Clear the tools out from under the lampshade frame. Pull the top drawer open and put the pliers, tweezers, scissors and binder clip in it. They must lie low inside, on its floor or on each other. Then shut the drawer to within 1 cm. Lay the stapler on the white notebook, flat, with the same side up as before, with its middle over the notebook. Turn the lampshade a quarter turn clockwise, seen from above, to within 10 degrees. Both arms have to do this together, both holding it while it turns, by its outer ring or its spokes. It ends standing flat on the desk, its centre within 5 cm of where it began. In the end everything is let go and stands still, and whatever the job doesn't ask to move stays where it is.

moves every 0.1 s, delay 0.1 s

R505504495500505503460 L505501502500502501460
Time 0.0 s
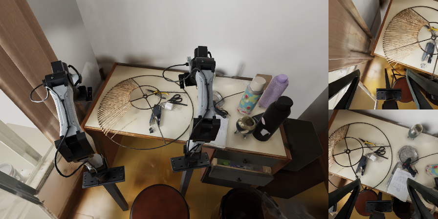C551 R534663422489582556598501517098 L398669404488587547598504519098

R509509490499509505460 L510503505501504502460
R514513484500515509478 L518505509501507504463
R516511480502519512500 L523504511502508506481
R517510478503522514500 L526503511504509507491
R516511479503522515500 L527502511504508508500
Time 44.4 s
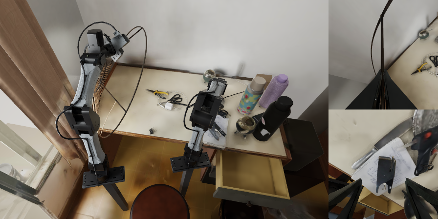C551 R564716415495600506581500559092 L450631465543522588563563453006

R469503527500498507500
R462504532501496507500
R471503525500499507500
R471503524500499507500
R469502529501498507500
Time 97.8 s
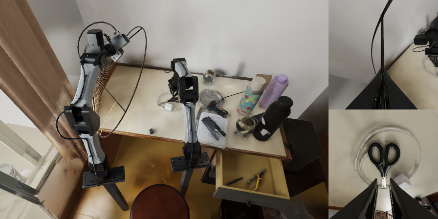C551 R515725466492600497538501408027 L450631465543522588563563454006

R494501499
R494501498
R494501498
R494501498
R494501498
R494501498
R495501499
R497501500
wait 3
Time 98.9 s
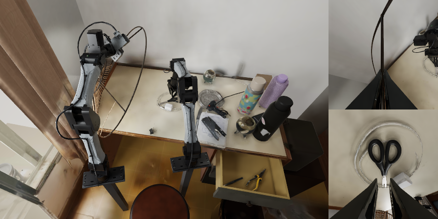C551 R513725466492600497538500408027 L450631465543522588563563454006

hold
R499507499500500501529
R499512497500500501529
R499520494499501500513
R499522492
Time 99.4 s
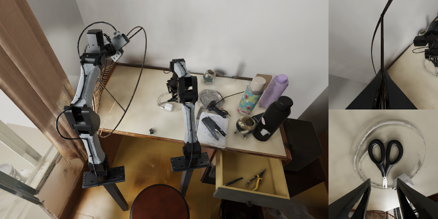C551 R513728466491600497538500407055 L450631465543522588563563454006

R499518492
R499513493
R499509494
R499506496
R499505496
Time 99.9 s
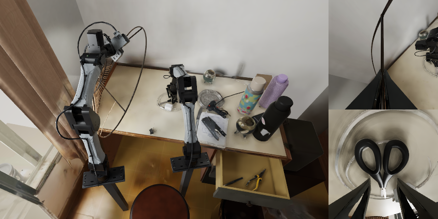C551 R512736465491599495537499407055 L450631465543522588563563454006

R499505495
R499508493
R499509492499501500500
R500509492
R500509492
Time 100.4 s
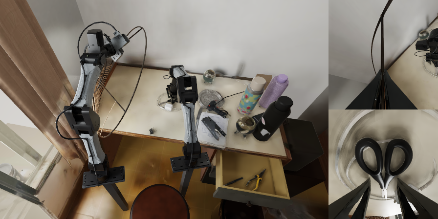C551 R512736465490599497536501407055 L450631465543522588563563454006

R500509492
R500509492
R500509492
R500509492
R500509492
R500509492
R500507492498499499494
R500506492498499499494
R500505493498499499488
R500505493498499499488
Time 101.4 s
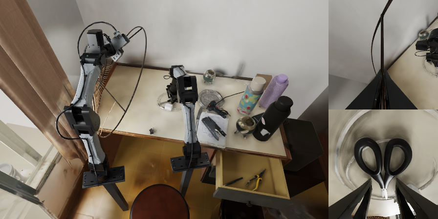C551 R512736465490599497536501407048 L450631465543522588563563454006

R500505493498499500488
R501505494498499500488
R502505494498500499488
R502505494499500499488
R502506495499500499488
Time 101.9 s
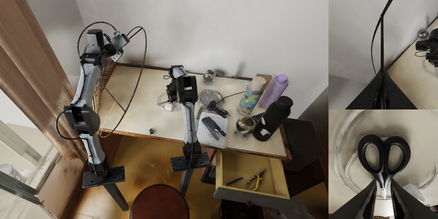C551 R511736465490599497536501407031 L450631465543522588563563454006

R502505493498499499494
R512499497498499499494
R521494501498499500494
R533482500500502499504
R542471499503504499500
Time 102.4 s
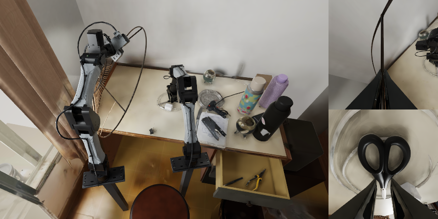C551 R513736464490599494536498407031 L450631465543522588563563454006

R540460481505508498500
R533446465508510496500
R527437453510512495500
R523439451510514494500
R523448447508516494500
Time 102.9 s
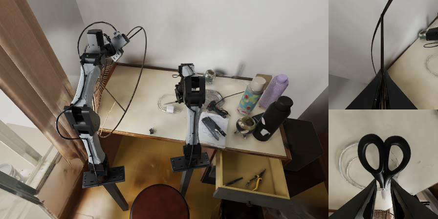C551 R524722451491600496525498403031 L450631465543522588563563454006

R525457444507518494500
R526466449506517495500
R526473455505515495500
R526479458504514496500
R521487467502510496500
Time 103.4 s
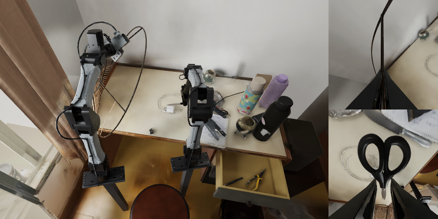C551 R531707431494600505507505400031 L450631465543522588563563454006

R522489467503509496500
R524491464503509496500
R528490458503510496500
R523491468503508496500
R524495468503506496500
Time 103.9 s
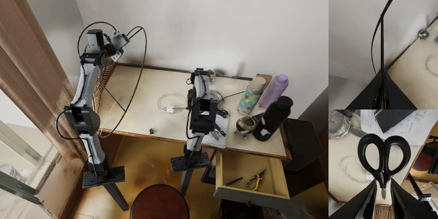C551 R538702418496600508494508400031 L450631465543522588563563454006

R527499465501506496500
R530499458501506496500
R523498468502503496500
R523500469502502496500
R526503466502502497500
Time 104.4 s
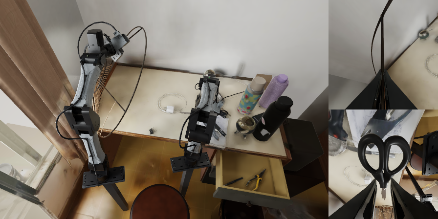C551 R547701407498600510482509402031 L450631465543522588563563454006

R529504460501503497500
R521503469502500497500
R519505471502499497500
R522507468501499498500
R526508463501500498500
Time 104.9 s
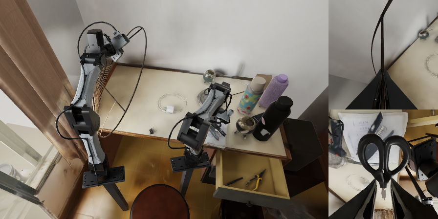C551 R558702395501599511473511404031 L450631465543522588563563454006

R518507472501498498500
R517508473502497498500
R520509470502498499500
R525511465501499499500
R516509474501496499500
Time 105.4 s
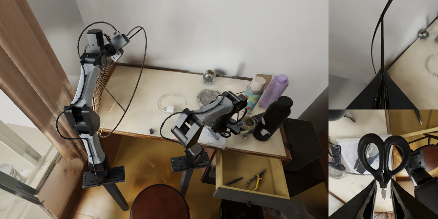C551 R569704383502599511464511407031 L450631465543522588563563454006

R517512476500495499500
R521513475501497499500
R527515470501499499500
R519512477
R519512477501497498500
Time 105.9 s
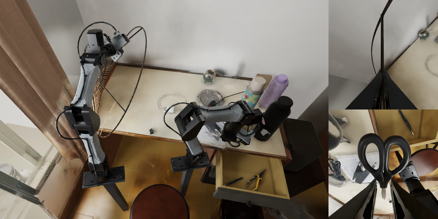C551 R579707372502599511460511409031 L450631465543522588563563454006

R523512475501498498500
R528513471501500498500
R522509479
R525506479501499496500
R529507477500500496500
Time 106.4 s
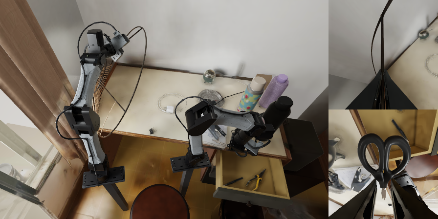C551 R587713363499599512456510411031 L450631465543522588563563454006

R534510472500501496500
R525508478500500497500
R525509478500500497500
R528511476499501497500
R533515472499502498500
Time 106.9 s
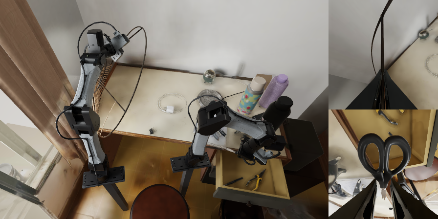C551 R598718354499599513452511413031 L450631465543522588563563454006

R524511478
R521518485498500499500
R520525490497499500500
R520532491496500502500
R512536495496500503500
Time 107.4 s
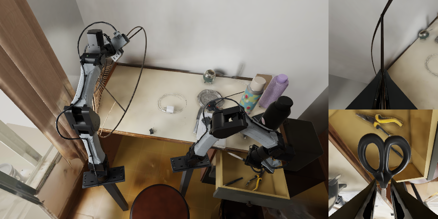C551 R608728349497599513449510414031 L450631465543522588563563454006

R508537499495500502500
R503538503495499502500
R495530503496500504500
R490533501497500505500
R493537499497500503500
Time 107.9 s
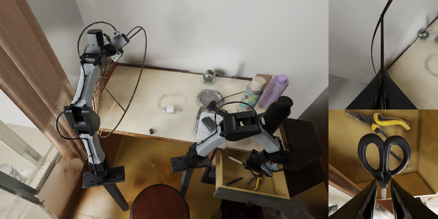C551 R612742350494599510450506414031 L450631465543522588563563454006

R492542500497500503500
R489534500497500504500
R490529499497500503500
R493525498
R492524497
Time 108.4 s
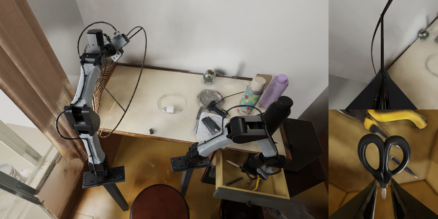C551 R613756351493599509449504414031 L450631465543522588563563454006

R490520498
R491516498
R492514498
R492513498
R491512497
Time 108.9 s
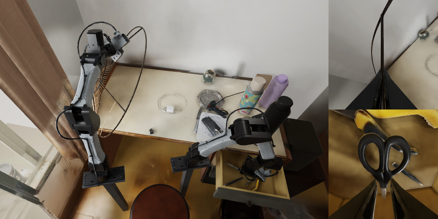C551 R613763351492599509449504414031 L450631465543522588563563454006

R491511497
R491511497
R492509497
R491506497
R491505497
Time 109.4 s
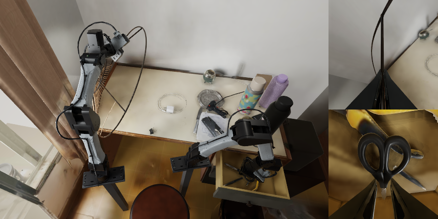C551 R613766351492599509449504414031 L450631465543522588563563454006

R491505497
R491505497
R491505497
R491505497
R492504497
R492502498
R493502498
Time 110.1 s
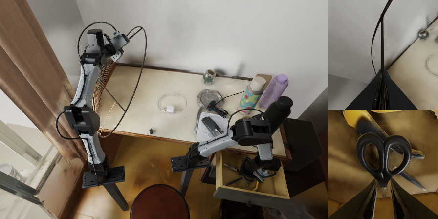C551 R612767351493599508450504414031 L450631465543522588563563454006

R493501498
R494501498
R494501498
R494501498
R494501498
R494501498
R494501498
R494501498
R495501498
R498500499
hold
R502499500
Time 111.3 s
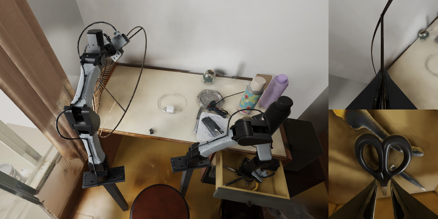C551 R611767351492599507450502414030 L450631465543522588563563454006

R502499500
R502499500
R502499500
R502499500
R502499500501500500518
R502499500501500500518
R503499500500500499511
R504498500
R504498500
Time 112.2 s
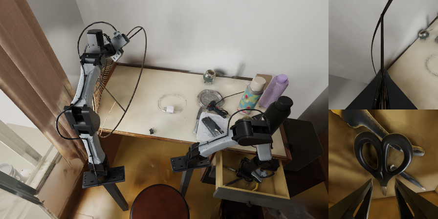C551 R610768351491599507450501414047 L450631465543522588563563454006

R504498500
R504498500
R504498500
R504484500
R504469500
R503448500
R509431500500499492500
R505425501500498490500
R497428503500497489500
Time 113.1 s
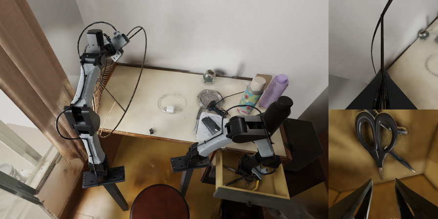C551 R605754351485599507450499414047 L450631465543522588563563454006

R485434505500496490500
R473438507500494491500
R463446512499492493500
R460451516499490493500
R462462519499490494500
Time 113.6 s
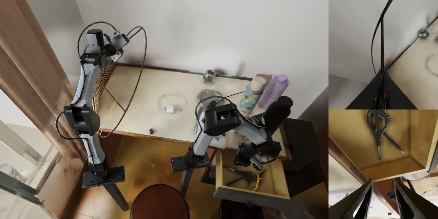C551 R594728354493600506453502412047 L450631465543522588563563454006

R466471520500491495500
R468477520500492496500
R479485514500495497500
R479487516500496498500
R474489521500496499500
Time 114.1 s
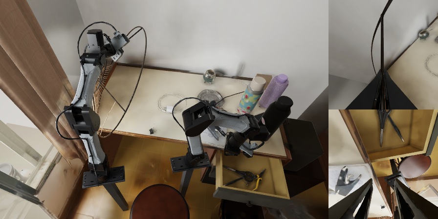C551 R580718361496600504464503407047 L450631465543522588563563454006

R467487525500495499500
R478489518500498498500
R478492519500498499500
R474494524501497500500
R468493528501496501500
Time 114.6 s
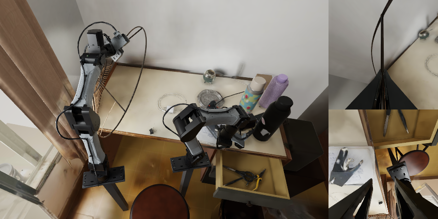C551 R570714370495600502474501404047 L450631465543522588563563454006

R477494520
R476495521502501501500
R470496524502499502500
R464495528502497502500
R473496519
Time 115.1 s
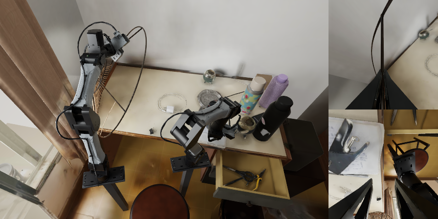C551 R560713380494600500484499401047 L450631465543522588563563454006

R472496518502501503500
R467496519501499503500
R461496523501497504500
R471496516502501503500
R471496516502501504500
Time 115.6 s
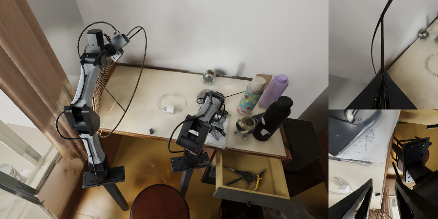C551 R547713388492600498493498400047 L450631465543522588563563454006

R466496518502499504500
R460495521502497505500
R471495518502500504500
R470494517502500504500
R465493519503498504500
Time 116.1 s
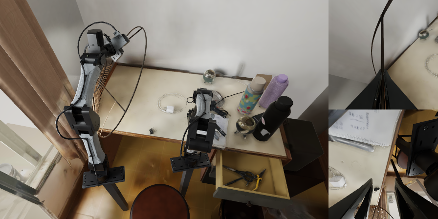C551 R535713392489599495500495400047 L450631465543522588563563454006

R458492522504497505500
R469492517503500505500
R467492514503500505500
R462493514503498505500
R455493516503495506500
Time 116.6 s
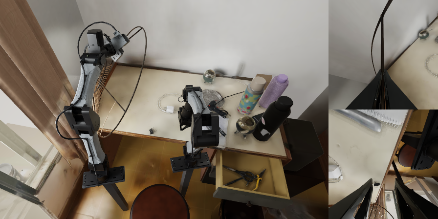C551 R522714397487599495507495400047 L450631465543522588563563454006

R467492512502498506500
R465493511502498506500
R460494511502497506500
R452495512502495507500
R465494508501498506500
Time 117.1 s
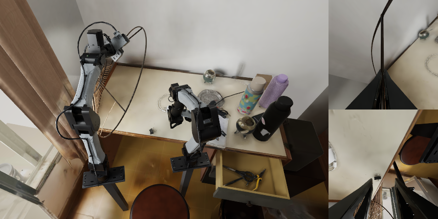C551 R508715400484599494516496401047 L450631465543522588563563454006

R464496507501498507500
R460499509502496507500
R455502509501495508500
R465499506500497507500
R473502503501498506500
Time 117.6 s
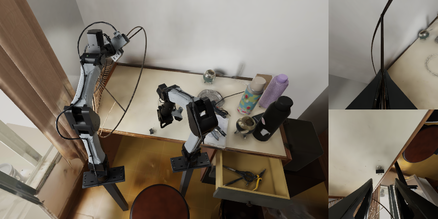C551 R495718403481598493523497403047 L450631465543522588563563454006

R477504504502498505500
R480507501501498505500
R485509498499498503500
R488509495498499503500
R489508495498499503500
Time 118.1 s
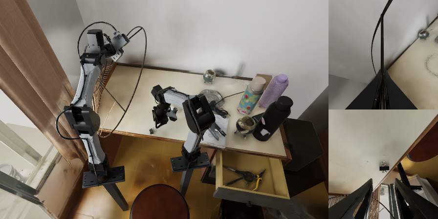C551 R488721405477597495525501403047 L450631465543522588563563454006

R490507495498499503500
R490506495498498503500
R490506495498498502500
R490506495498498502500
R492504496499499503500
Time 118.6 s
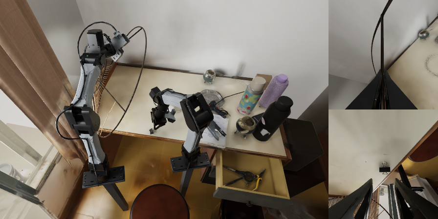C551 R486725404477597494526500403047 L450631465543522588563563454006

R494502496499499503500
R495500496
R495498496
R495498496
R495498497
R495498497
R495498497
R495498497
R495499497
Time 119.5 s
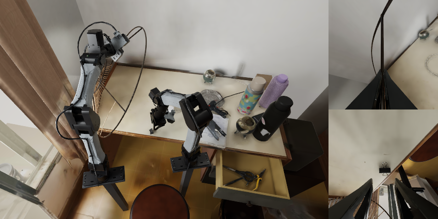C551 R486726404477597494526500404047 L450631465543522588563563454006

R496499497
R497499497
R498499498
R498499498
R498499499
R498499499
R498499499
R498499499
R498499499
R499499499
hold
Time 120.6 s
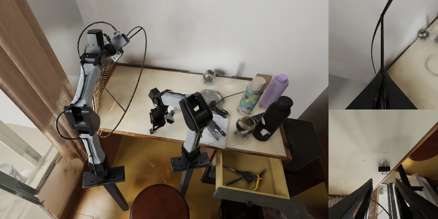C551 R485726403475597493527500404047 L450631465543522588563563454006

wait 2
R498510498500500500510
R497518497500500500510
R498523494499500499505
R500523494498501498500
R501519495498501498500
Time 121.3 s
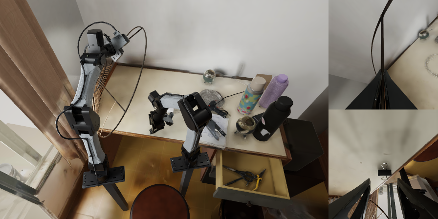C551 R483730403473596494528502404057 L450631465543522588563563454006

R501515496
R501511497
R501510498
R501510498
R501511498
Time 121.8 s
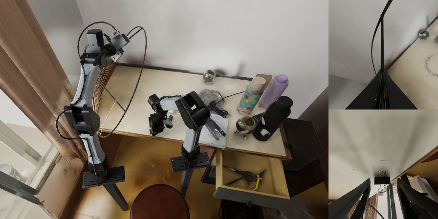C551 R483735402474596494527501404057 L450631465543522588563563454006

R501512498
R501511498
R502510498
R504509497498500497500
R504510496498500497500
